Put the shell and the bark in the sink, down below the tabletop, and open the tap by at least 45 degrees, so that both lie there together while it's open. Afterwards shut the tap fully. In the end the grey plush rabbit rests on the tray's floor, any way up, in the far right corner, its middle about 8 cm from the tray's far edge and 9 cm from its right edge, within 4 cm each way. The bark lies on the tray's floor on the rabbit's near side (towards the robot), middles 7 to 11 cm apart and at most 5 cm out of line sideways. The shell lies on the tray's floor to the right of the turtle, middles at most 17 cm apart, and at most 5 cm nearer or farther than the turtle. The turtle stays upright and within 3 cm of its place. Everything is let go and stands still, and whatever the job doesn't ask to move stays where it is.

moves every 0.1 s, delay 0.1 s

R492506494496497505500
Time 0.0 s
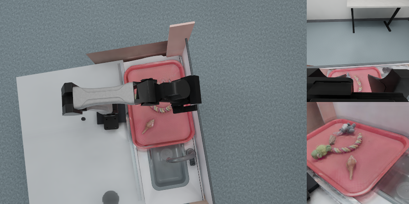C584 R529736278572569503508496400073

R484513488492493510500
R467526475485485522493
R452539465479477532493
R440553459477469541488
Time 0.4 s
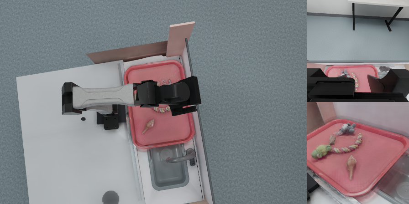C584 R526738274567574501514489402066

R432564458477463547495
R430570461481460548489
R430574464485459548500
R440570473491464541500
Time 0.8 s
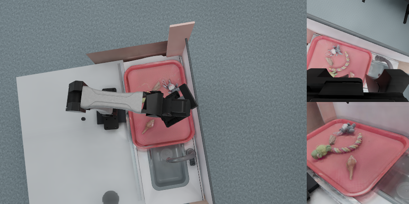C584 R510754260535594498548480414052

R453563479495469534500
R470547485497477523500
R481535489498483516500
R490521492498489509500
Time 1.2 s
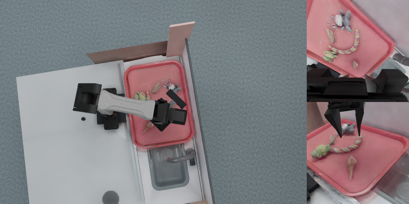C584 R496772255504600500573497432051

R494513494499494505500
R494509496499497504500
R493509497500498505500
R492509498500499505500
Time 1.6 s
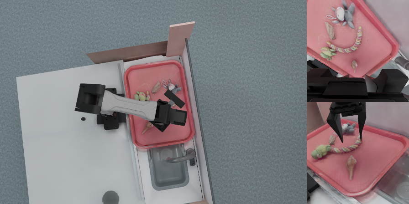C584 R496774254502600499578497437051

R491509498500499505500
R492508499500499505500
R494505499500500503500
R498501499
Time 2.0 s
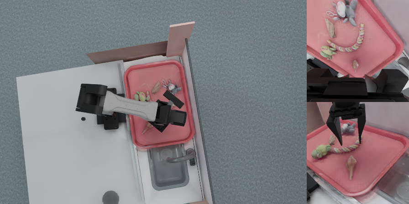C584 R494776254499600499578500438051

R498500500
hold
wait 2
R494510500
R489520499
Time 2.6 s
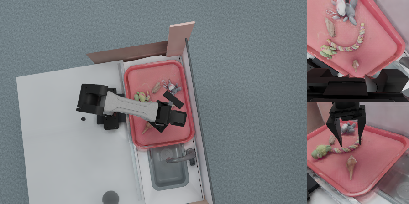C584 R494776253498600499578501438051

R490532498
R498535498
R509529497499499495500
R514524497498499494500
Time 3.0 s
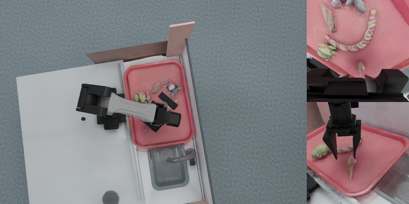C584 R487788254493600500578506437051

R515519497498499494500
R513517497499499495500
R510511498499499496500
R509506499499500497500
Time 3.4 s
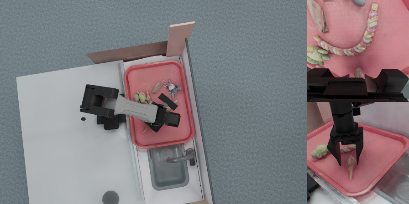C584 R489793253495600499578503438051

R507502499500500497500
R506501500
R505500500
R504500500
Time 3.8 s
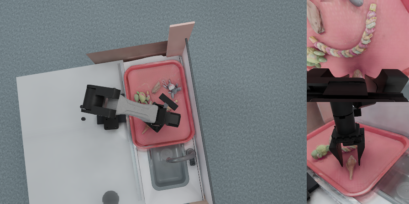C584 R490794253497600499578502438051

R503500500
R503500500
R502500500
hold
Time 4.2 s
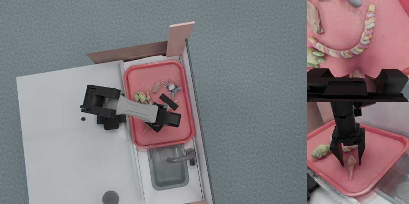C584 R490794253497600499578501438051

hold
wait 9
R501499500500500500460
R501500500500500500460
R500500501500500500462
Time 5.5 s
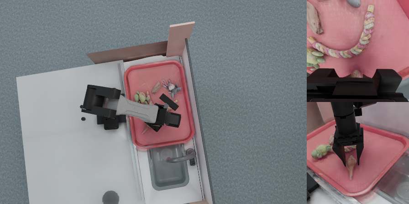C584 R491794253498600499578501438030

R499500501500500500471
R499500501500500500471
R499501501500500500471
R499489501
R499478500
R499462494499512500490
